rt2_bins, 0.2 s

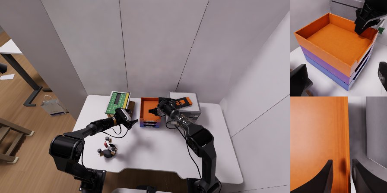R 417 -65 129, 33 2 -94, 3 -100 -1, 23. L 350 118 192, 59 -70 -40, -76 -65 0, 89. Camera -99 12 972, 62 4 -79, 8 -100 2

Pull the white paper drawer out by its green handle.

0 127 128 130 128 128 128 193 128 128 128 128 128 128 24
